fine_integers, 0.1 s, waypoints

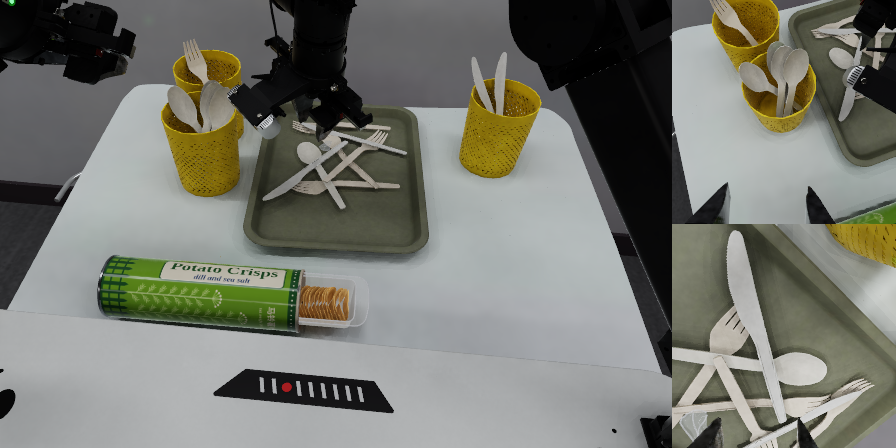R 388 24 93, 15 7 -99, 73 66 16, 35. L 263 209 246, 64 -23 -73, -34 -94 0, 35. Camera -166 -13 507, 68 0 -73, 4 -100 3
38841,2401,9268,12341,27646,1937,3523,26341,20944,24585,27726,-4825,10846,3489

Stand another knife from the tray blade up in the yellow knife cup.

38125,3191,8763,10957,28706,1295,3636,26344,20943,24580,27747,-4849,10869,3584
